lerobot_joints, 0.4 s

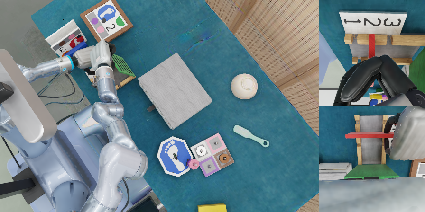R joints 114 -89 14 -77 -22 16 -70, 352 233 211, 7 0 -100, 1 100 0, 23, tips -21 91 116, -41 109 144, -39 76 93, -50 75 74, -64 75 60. L joints -7 -77 -18 -113 54 51 51, 294 274 68, -1 -52 -85, 100 1 -2, 9, tips 9 97 113, 33 104 144, 30 71 85, 43 79 70, 57 75 56. Camera 304 -154 1217, 10 14 -99, 82 -58 0
{"right_j1.pos": 113.9, "right_j2.pos": -89.2, "right_j3.pos": 13.6, "right_j4.pos": -77.2, "right_j5.pos": -21.6, "right_j6.pos": 16.1, "right_j7.pos": -70.5, "right_grip.pos": 22, "right_thumb_x.pos": -20.6, "right_thumb_y.pos": 90.8, "right_thumb_z.pos": 115.9, "right_index_x.pos": -40.6, "right_index_y.pos": 109.4, "right_index_z.pos": 143.8, "right_middle_x.pos": -39.1, "right_middle_y.pos": 75.9, "right_middle_z.pos": 92.7, "right_ring_x.pos": -50.3, "right_ring_y.pos": 75.3, "right_ring_z.pos": 73.7, "right_little_x.pos": -64.1, "right_little_y.pos": 75.0, "right_little_z.pos": 59.5, "left_j1.pos": -6.9, "left_j2.pos": -76.8, "left_j3.pos": -18.2, "left_j4.pos": -112.9, "left_j5.pos": 53.6, "left_j6.pos": 50.9, "left_j7.pos": 50.6, "left_grip.pos": 9, "left_thumb_x.pos": 8.6, "left_thumb_y.pos": 97.2, "left_thumb_z.pos": 113.3, "left_index_x.pos": 33.0, "left_index_y.pos": 103.7, "left_index_z.pos": 144.2, "left_middle_x.pos": 29.6, "left_middle_y.pos": 71.4, "left_middle_z.pos": 85.3, "left_ring_x.pos": 42.5, "left_ring_y.pos": 78.6, "left_ring_z.pos": 69.8, "left_little_x.pos": 56.5, "left_little_y.pos": 74.9, "left_little_z.pos": 56.3}

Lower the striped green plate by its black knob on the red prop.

{"right_j1.pos": 113.9, "right_j2.pos": -89.2, "right_j3.pos": 13.6, "right_j4.pos": -77.2, "right_j5.pos": -21.6, "right_j6.pos": 16.1, "right_j7.pos": -70.5, "right_grip.pos": 7, "right_thumb_x.pos": -20.7, "right_thumb_y.pos": 90.8, "right_thumb_z.pos": 116.0, "right_index_x.pos": -40.6, "right_index_y.pos": 109.2, "right_index_z.pos": 143.8, "right_middle_x.pos": -39.1, "right_middle_y.pos": 75.9, "right_middle_z.pos": 92.6, "right_ring_x.pos": -50.3, "right_ring_y.pos": 75.3, "right_ring_z.pos": 73.7, "right_little_x.pos": -64.1, "right_little_y.pos": 75.0, "right_little_z.pos": 59.5, "left_j1.pos": -6.8, "left_j2.pos": -78.9, "left_j3.pos": -17.9, "left_j4.pos": -110.1, "left_j5.pos": 55.0, "left_j6.pos": 50.2, "left_j7.pos": 49.5, "left_grip.pos": 0, "left_thumb_x.pos": 8.7, "left_thumb_y.pos": 97.2, "left_thumb_z.pos": 113.4, "left_index_x.pos": 32.9, "left_index_y.pos": 103.4, "left_index_z.pos": 144.0, "left_middle_x.pos": 29.6, "left_middle_y.pos": 71.4, "left_middle_z.pos": 85.3, "left_ring_x.pos": 42.5, "left_ring_y.pos": 78.6, "left_ring_z.pos": 69.8, "left_little_x.pos": 56.5, "left_little_y.pos": 74.9, "left_little_z.pos": 56.3}
